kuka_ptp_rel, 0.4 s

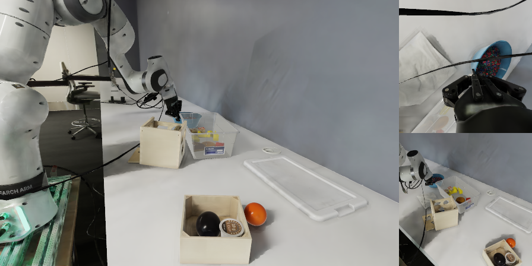R joints 39 24 -5 -114 -9 163 99, 587 406 64, 39 18 -90, 74 53 42, 4. Camera 225 -662 366, 40 86 -32, 91 -41 3

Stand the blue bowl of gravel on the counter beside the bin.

PTP_REL {A1 0.05, A2 1.00, A3 -0.13, A4 -0.11, A5 0.09, A6 1.14, A7 0.02}
GRIP(0.1)
